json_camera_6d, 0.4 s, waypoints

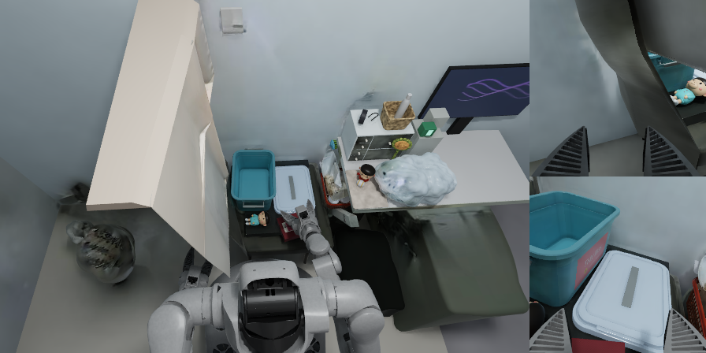R 135 135 1374, -18 -38 91, 93 -36 3, 119. L -246 296 1223, 4 -53 85, 97 22 9, 68. Camera 1352, 1 -52 -86
{"right": {"position": [0.135, 0.135, 1.374], "rotation": [-0.313, -0.854, -0.416, 0.933, -0.359, 0.034], "gripper": 0.119}, "left": {"position": [-0.246, 0.296, 1.223], "rotation": [0.238, -0.817, -0.525, 0.970, 0.223, 0.093], "gripper": 0.068}}

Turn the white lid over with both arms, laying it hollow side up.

{"right": {"position": [0.112, 0.123, 1.405], "rotation": [-0.370, -0.863, -0.343, 0.912, -0.407, 0.041], "gripper": 0.119}, "left": {"position": [-0.238, 0.305, 1.234], "rotation": [0.284, -0.811, -0.511, 0.957, 0.273, 0.099], "gripper": 0.055}}
